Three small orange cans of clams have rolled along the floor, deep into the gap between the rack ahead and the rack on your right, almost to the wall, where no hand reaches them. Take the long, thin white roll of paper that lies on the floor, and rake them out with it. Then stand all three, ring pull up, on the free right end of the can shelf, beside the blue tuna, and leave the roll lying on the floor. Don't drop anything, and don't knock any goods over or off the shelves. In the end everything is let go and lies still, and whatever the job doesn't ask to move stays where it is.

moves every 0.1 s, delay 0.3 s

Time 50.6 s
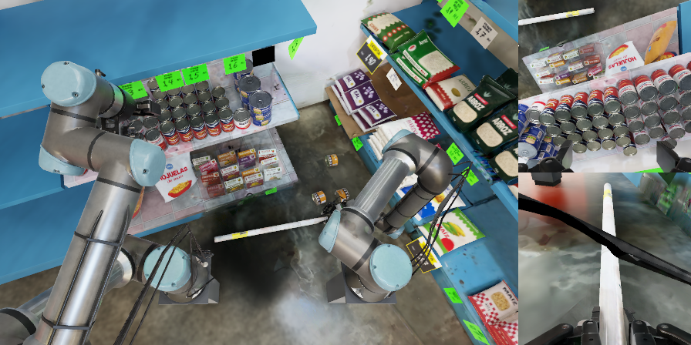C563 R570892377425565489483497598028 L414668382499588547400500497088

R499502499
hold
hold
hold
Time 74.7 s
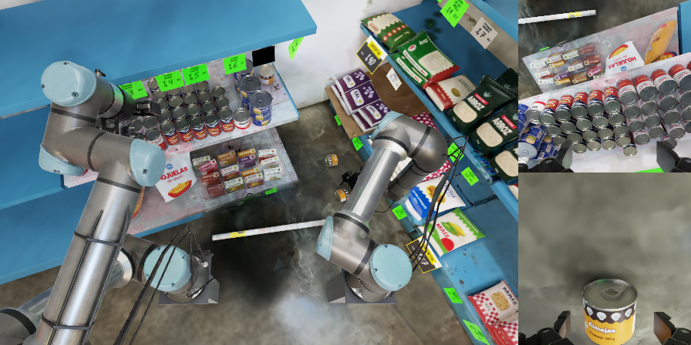C563 R607886414471595489534499406088 L414668382499588547400500497088

R494522499
R494521499
R496515499
R497510500
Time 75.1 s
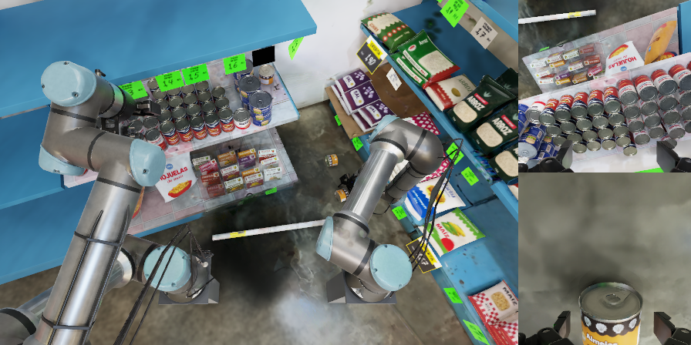C563 R605891413471595489534499406088 L414668382499588547400500497088

R498504500501499500460
R499501501501499500460
R500498501501499500460
R500497501
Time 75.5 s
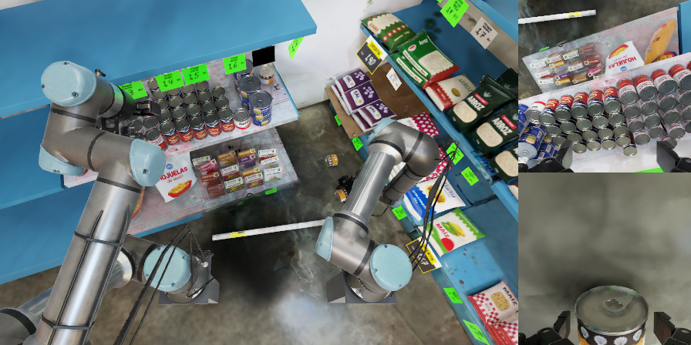C563 R604895413471595489534499406088 L414668382499588547400500497088

R500496501500500500460
R501494502500500500460
R501481502500500500460
R500469502501500500460
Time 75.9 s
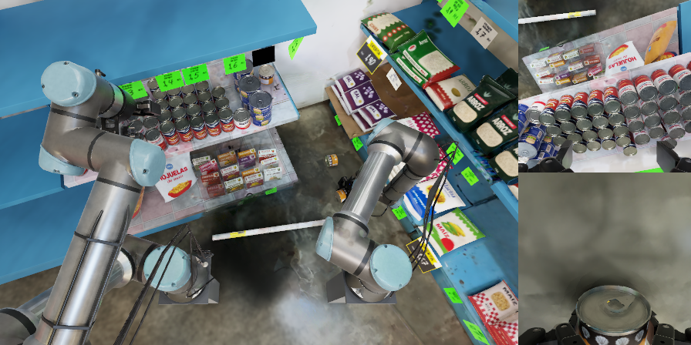C563 R604895412471595489535500406066 L414668382499588547400500497088

R497449503504497500490
R494432505507494500490
R488425507513488500490
R483423509517484501490
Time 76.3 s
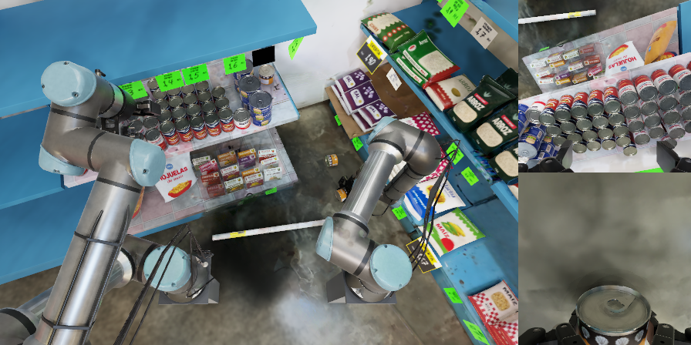C563 R604892412471595489535500406066 L414668382499588547400500497088

R480426510521480501490
R477429511523478501490
R476431511524477501490
R476432511525477501490
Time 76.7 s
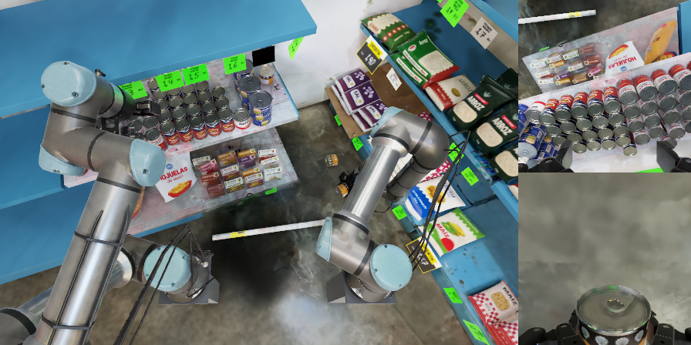C563 R601876413471596495542508410066 L414668382499588547400500497088

R475432511525477501490
R475433511525477501490
R475433511525477501490
R476433511525477500490
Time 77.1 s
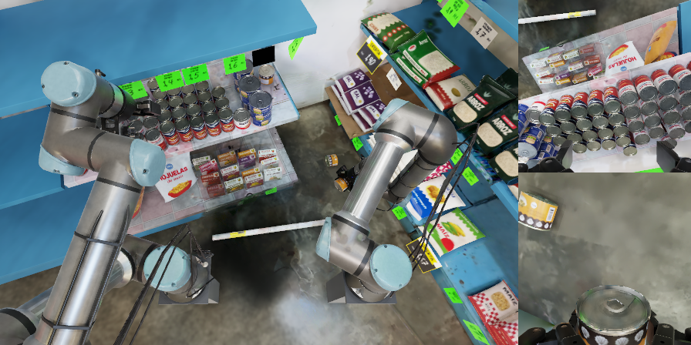C563 R596859416470595508558525422066 L414668382499588547400500497088

R476433511525477500490
R476433511525477500490
R475433511525477501490
R475432511525477501490
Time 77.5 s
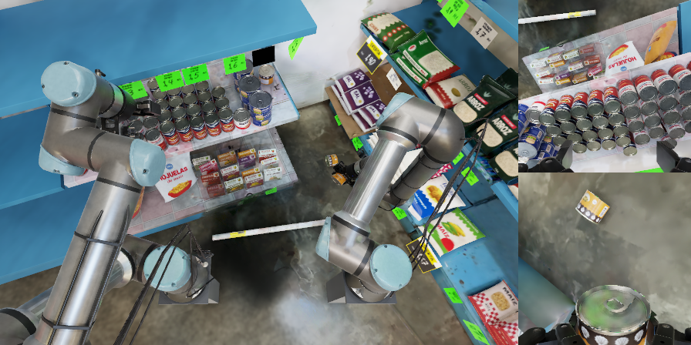C563 R589844418466592521571540441066 L414668382499588547400500497088

R475432511525476501490
R475432511526476501490
R474433513526477501490
R474433515526477501490
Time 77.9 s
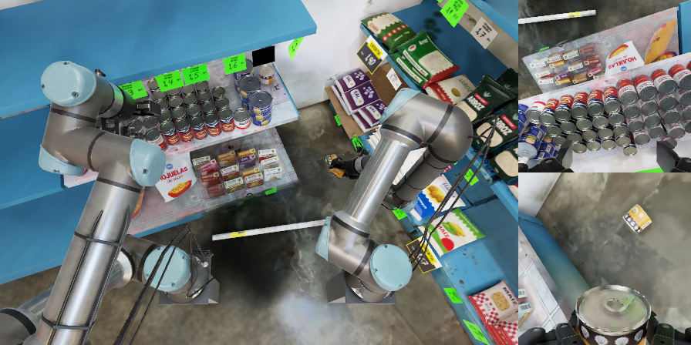C563 R583828420460586532579550465066 L414668382499588547400500497088

R473434520525477501490
R472434523525477501490
R470435528525477501490
R468435532525477501490
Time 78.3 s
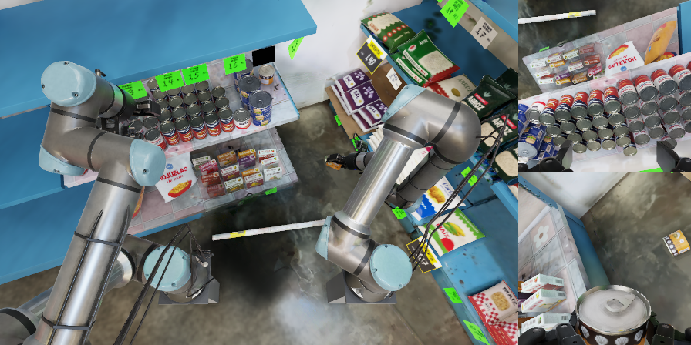C563 R577812423452578540583555492066 L414668382499588547400500497088

R466436538525477501490
R465436543525477501490
R464437549525477501490
R463437552525476501490
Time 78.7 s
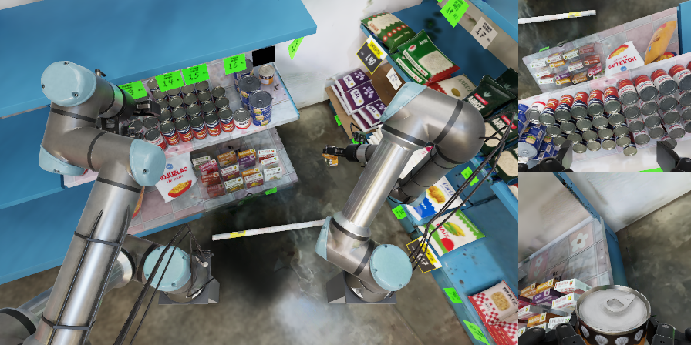C563 R570797429443568545581555520066 L414668382499588547400500497088

R462437555525476501490
R471451543519482500490
R471451544519482500490
R470450545520482500490
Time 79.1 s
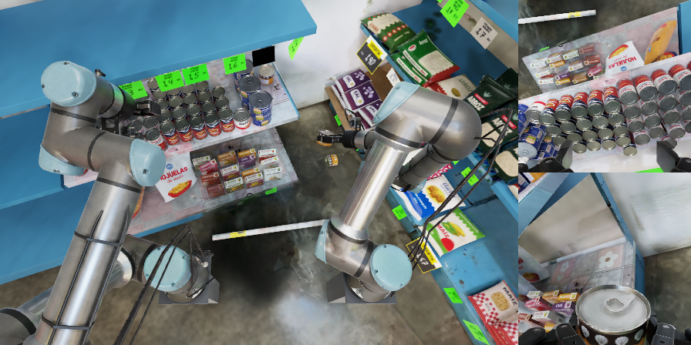C563 R561783440433559546574549546066 L414668382499588547400500497088

R467446549522480501490
R465442553523479501490
R463440556524478501490
R462438557525477501490
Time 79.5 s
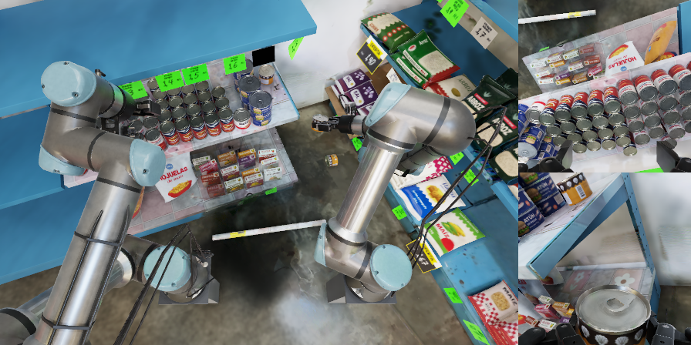C563 R554771451426551544565540564066 L414668382499588547400500497088

R470452543519482501490
R469452543519482501490
R462451537518483501490
R452446535518483501490
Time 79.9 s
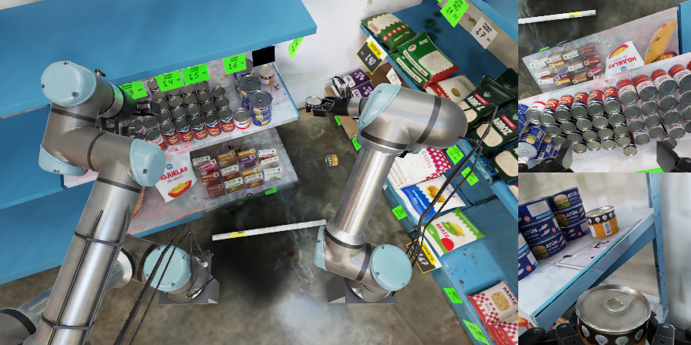C563 R546757464418542539552526581066 L414668382499588547400500497088

R440443526516485501490
R430443516514487501490
R443456508509491501490
R440457502508493501490
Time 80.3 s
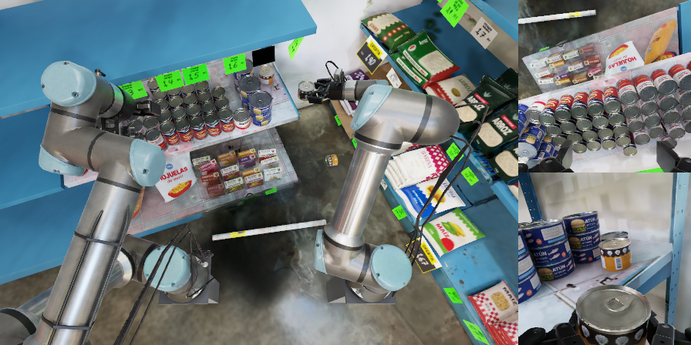C563 R537746473412536532539514591066 L414668382499588547400500497088

R438455499507494500490
R440458498507494500490
R443460498506495500490
R459470498505496500490
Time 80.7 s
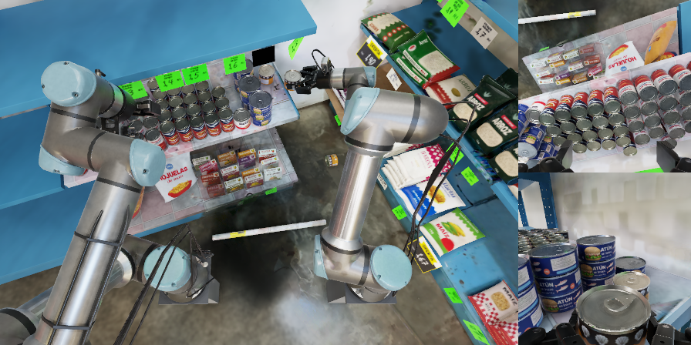C563 R522735476410533527531506595066 L414668382499588547400500497088

R473480499503498500490
R485487500
R493492500
R496494500
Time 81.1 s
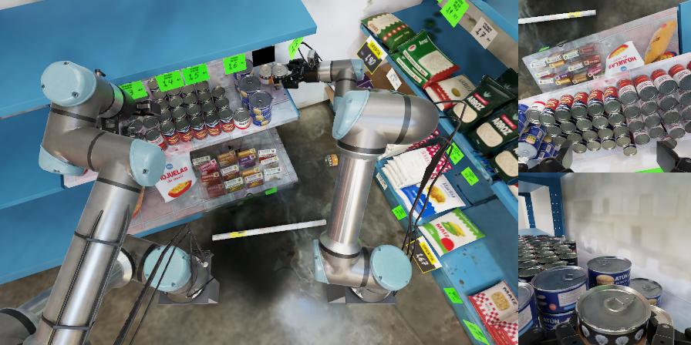C563 R509727475408532525527501596066 L414668382499588547400500497088

R498496500
R499496500
R500497501
hold
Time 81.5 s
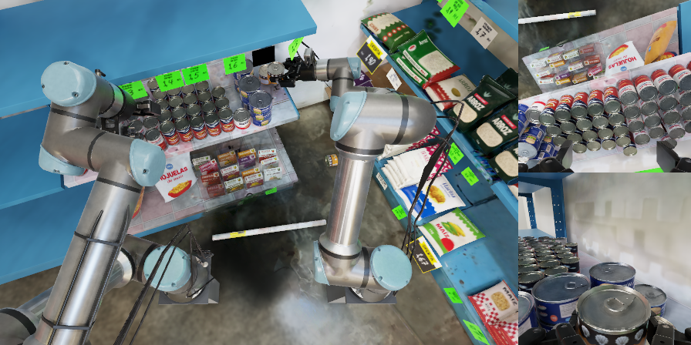C563 R506725475408531525526501597066 L414668382499588547400500497088

hold
hold
hold
hold
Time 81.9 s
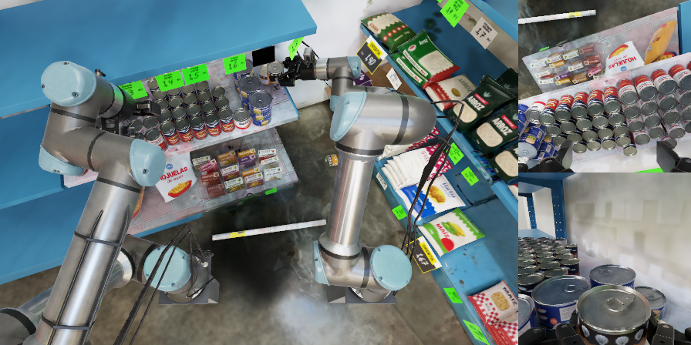C563 R506724475408531525526500597066 L414668382499588547400500497088

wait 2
R500507499
R500512499
R500517499
R500522498
R500523498
R500524498
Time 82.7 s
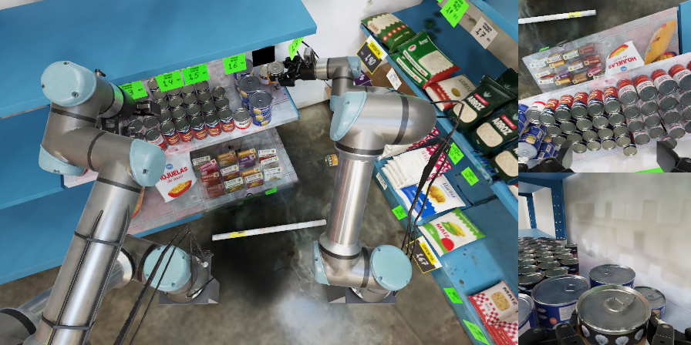C563 R506724475408531525526500597066 L414668382499588547400500497088

R500524498
R500524498
R500524498
R500525498
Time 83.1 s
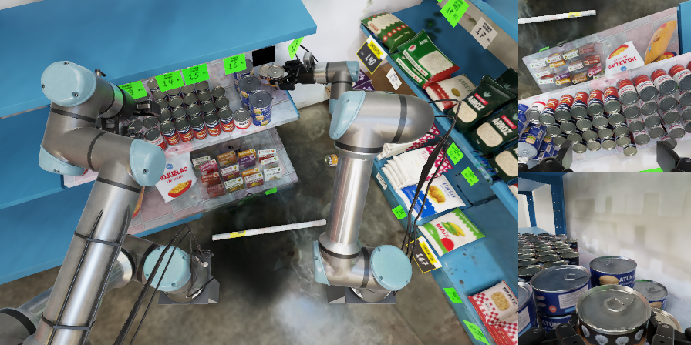C563 R506729475408531525526500597066 L414668382499588547400500497088

R500525498
R499525498
R499524498
R499524498
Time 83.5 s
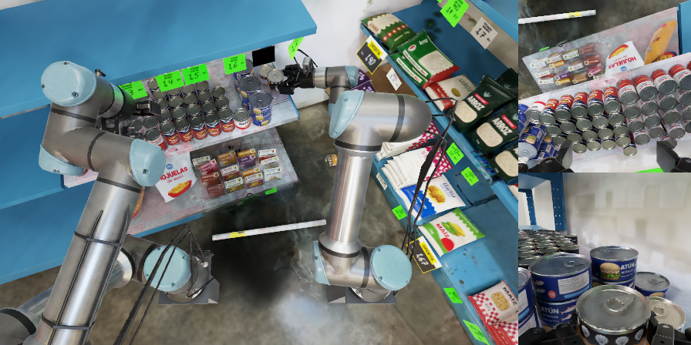C563 R506735474408531525526500597066 L414668382499588547400500497088

R499522498
R499520498
R499517499
R499514499
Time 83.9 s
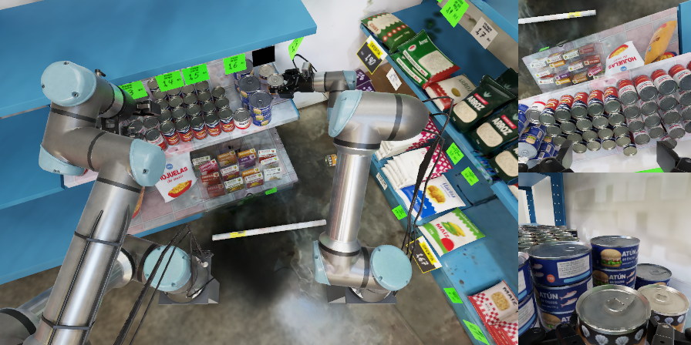C563 R506740474408531525526500597066 L414668382499588547400500497088

R499510499500500500514
R500506499500500500514
R500503499500500500514
R500502499500500500514
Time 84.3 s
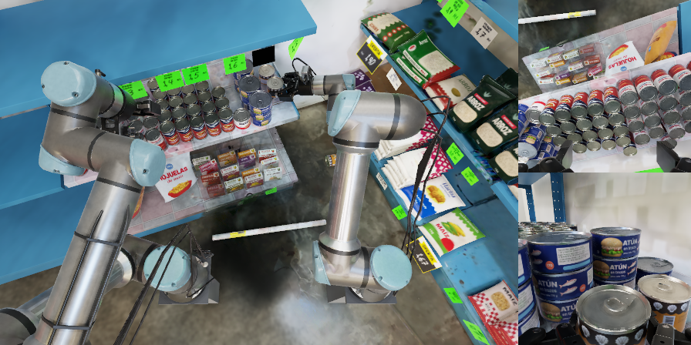C563 R506744474408531525526500597066 L414668382499588547400500497088

R499500499500500500514
R499499499
R508493497
R518486495
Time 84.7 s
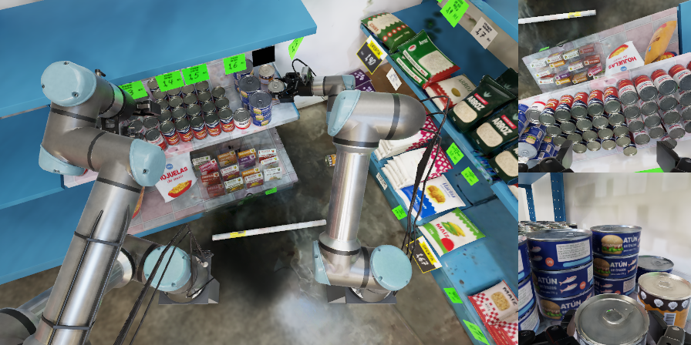C563 R506745474408531525526500597079 L414668382499588547400500497088

R535474491
R549464488
R560457489500500500508
R568453490500500501508
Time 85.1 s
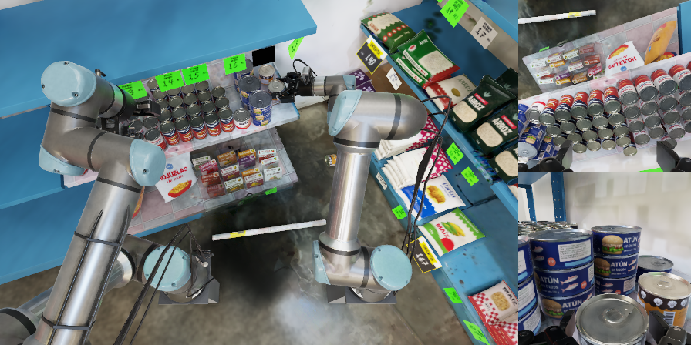C563 R508744473408531525526500597080 L414668382499588547400500497088

R573450493500500501508
R575449496500500501508
R570453498500500500505
R563456499
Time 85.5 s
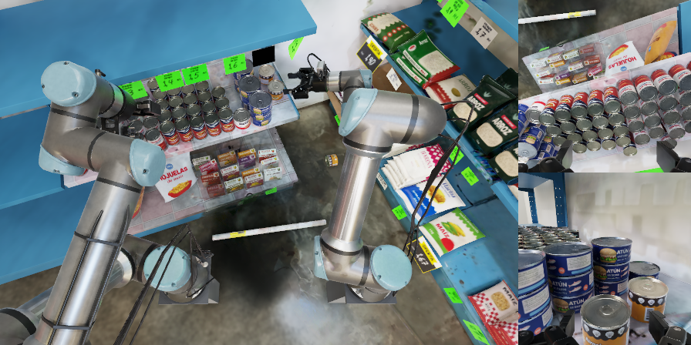C563 R521735471408531525526500597082 L414668382499588547400500497088

R545468499
R529479499
R516487499
R508493500
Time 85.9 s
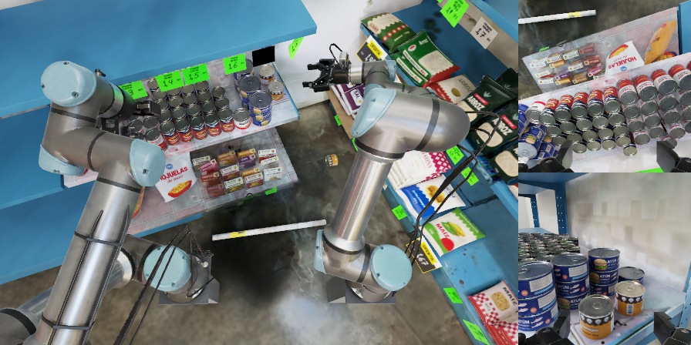C563 R538724471408531525526500597088 L414668382499588547400500497088

R504496500
R502497500
R501498500
hold
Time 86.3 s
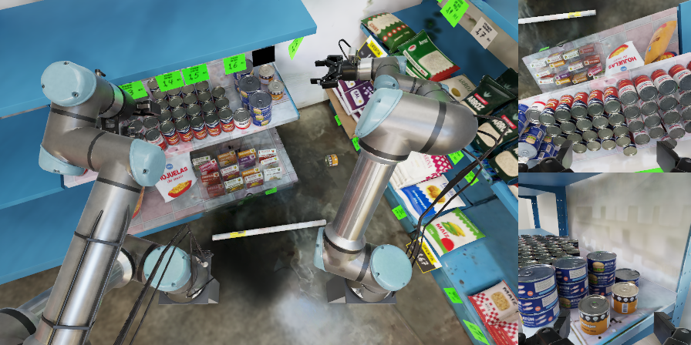C563 R543721471408531525526500597088 L414668382499588547400500497088

hold
hold
hold
hold
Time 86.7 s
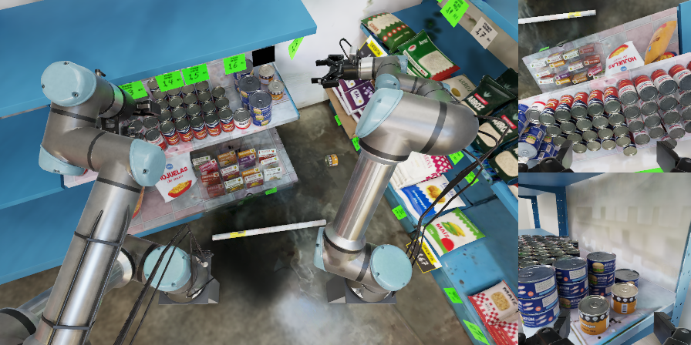C563 R544720471408531525526500597088 L414668382499588547400500497088

R499504500
R500515501500498497500
R500532503499497493500
R501555504498495488500
R504578506498493483500
R507600508497491478500
R511621508497489473500
R516639509497488468500
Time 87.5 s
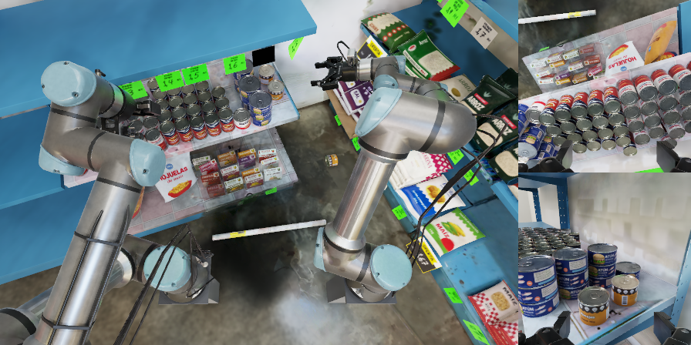C563 R544726471410536523524499597088 L414668382499588547400500497088

R514612507498490474500
R519622506498490472500
R525632506498490469500
R522607504499492475500
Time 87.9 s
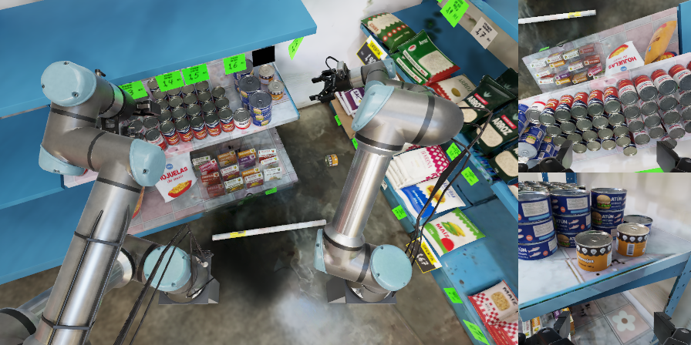C563 R546752473418555515516497599088 L414668382499588547400500497088

R528622504499491470500
R535633503499490467500
R529608502499492473500
R536620501499492469500
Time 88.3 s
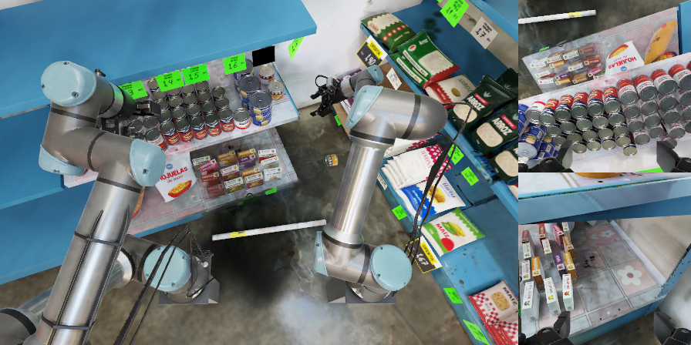C563 R551781475432573508507496600088 L414668382499588547400500497088

R542626500500492466500
R534601499500493472500
R540609498500493469500
R544611496501493466500
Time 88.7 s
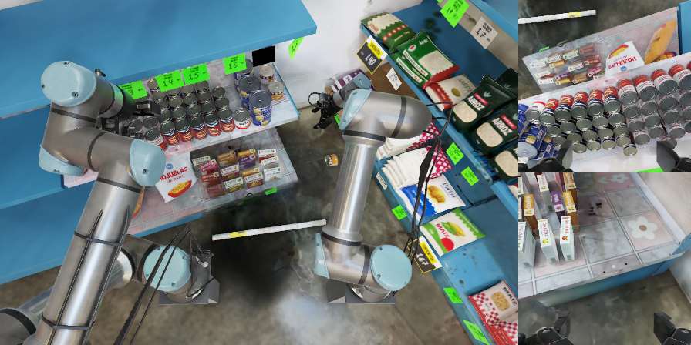C563 R559809476452587503499496600088 L414668382499588547400500497088

R550617493501493463500
R553616490502493460500
R553609487502494461500
R550597484502495462500
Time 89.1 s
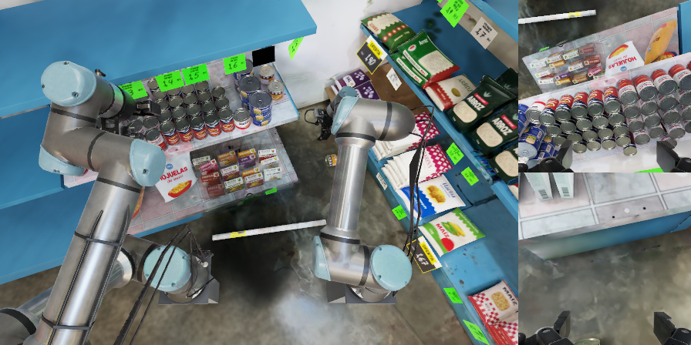C563 R569836476476597502492496600088 L414668382499588547400500497088

R545583482502496466500
R539570481502497469500
R533556482502497474500
R526543484502498479500
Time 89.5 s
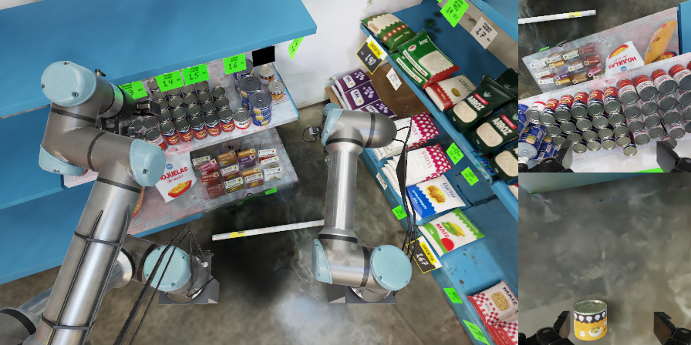C563 R582862473508600503485498599088 L414668382499588547400500497088

R518530487502499485500
R511520491501499490500
R506512494500499495500
R503507496
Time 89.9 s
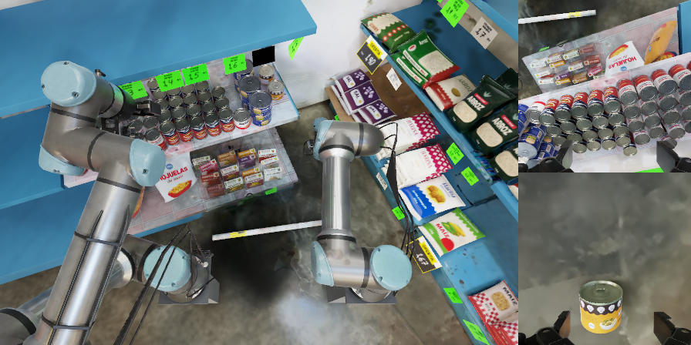C563 R590876470531595506483500599088 L414668382499588547400500497088

R501504497
R500503497
R500503498
R500503498
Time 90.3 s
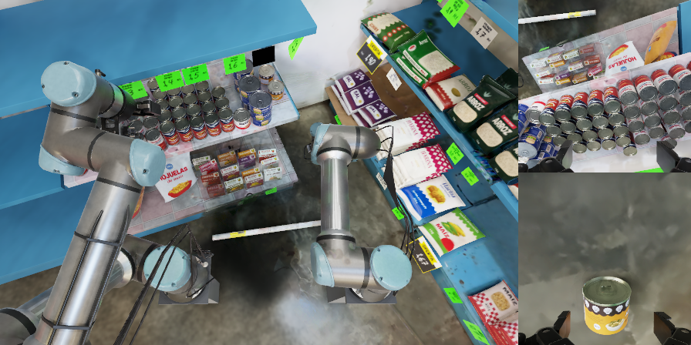C563 R592879468536593507482500598088 L414668382499588547400500497088

R500502498
hold
hold
hold
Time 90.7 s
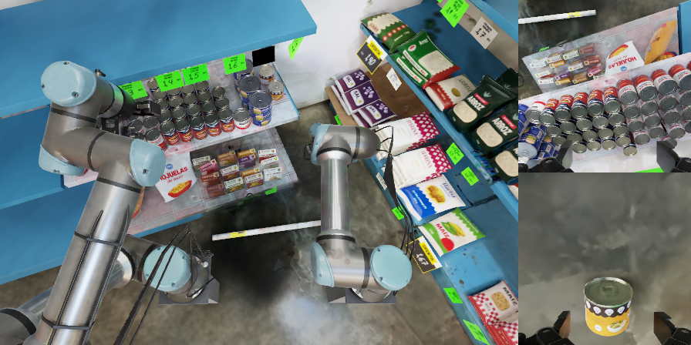C563 R592880468537593506482500598088 L414668382499588547400500497088

hold
R503505500
R506509500
R508514500
R509518501
R509520502
R509521502
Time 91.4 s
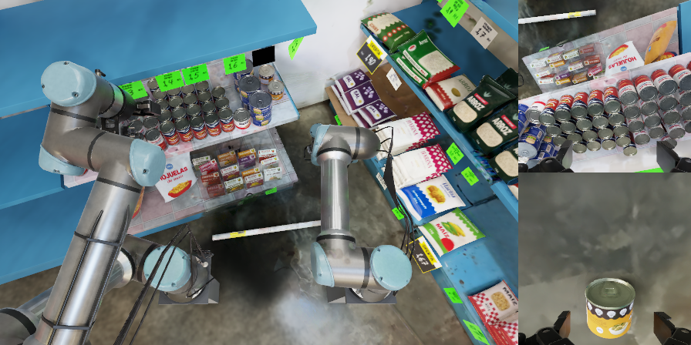C563 R593881467537593506482501598088 L414668382499588547400500497088

R509522502
R509522502
R509522502
R509522502
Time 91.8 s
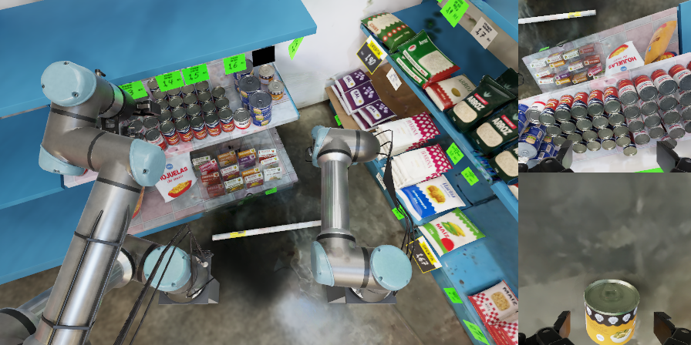C563 R595886468537593506482501598088 L414668382499588547400500497088

R509522502
R508522502
R506516501
R504510501
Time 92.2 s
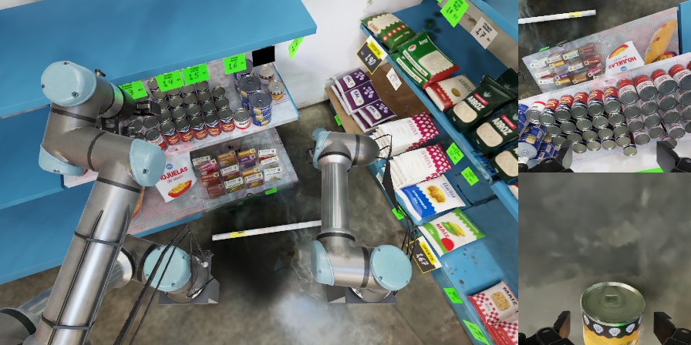C563 R597891468537593506482501598088 L414668382499588547400500497088

R502504501500501500460
R501501501500501500460
R501498501500501500460
R501497500
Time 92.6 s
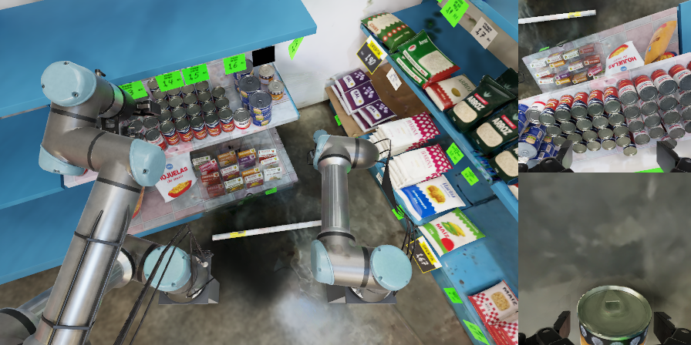C563 R599895468537593506482501598088 L414668382499588547400500497088

R501496500500500500460
R501494500500500500460
R500480501501500500460
R500467502501500500460
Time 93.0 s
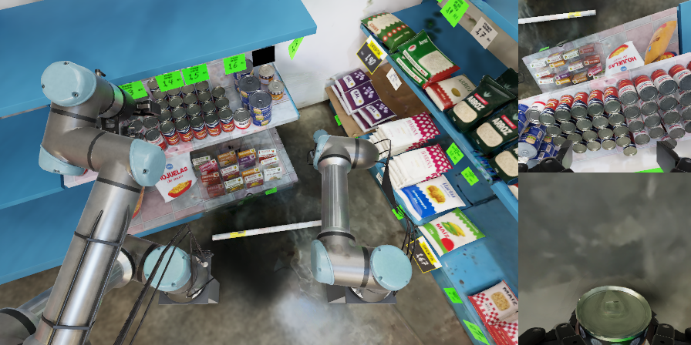C563 R599895468537593506483501598066 L414668382499588547400500497088

R495445502501501503490
R490429500501501506490
R481417497501503512490
R483432497501502511490
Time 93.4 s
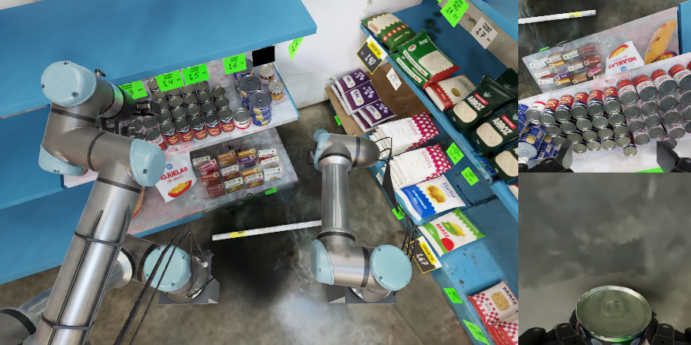C563 R599892468536593506483501598066 L414668382499588547400500497088

R477429494501503515490
R472427492501504518490
R466420490501505522490
R472435492501504518490
